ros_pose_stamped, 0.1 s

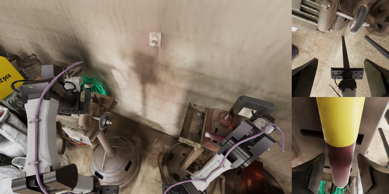R 240 -523 1033, 9 -10 -99, -93 35 -11, 61. L 269 256 1309, 47 -1 -88, 0 -100 1, 87. Camera -92 -43 1823, 65 1 -76, -1 -100 -2
right_pose: {position: {x: 0.2404, y: -0.5225, z: 1.0325}, orientation: {x: -0.567, y: 0.821, z: -0.064, w: 0.008}}
right_gripper: {position: 0.0612}
left_pose: {position: {x: 0.2695, y: 0.2562, z: 1.3088}, orientation: {x: 0.970, y: 0.001, z: 0.242, w: 0.004}}
left_gripper: {position: 0.0870}

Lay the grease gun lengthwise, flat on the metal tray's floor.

right_pose: {position: {x: 0.2406, y: -0.5229, z: 1.0325}, orientation: {x: -0.567, y: 0.821, z: -0.065, w: 0.008}}
right_gripper: {position: 0.0625}
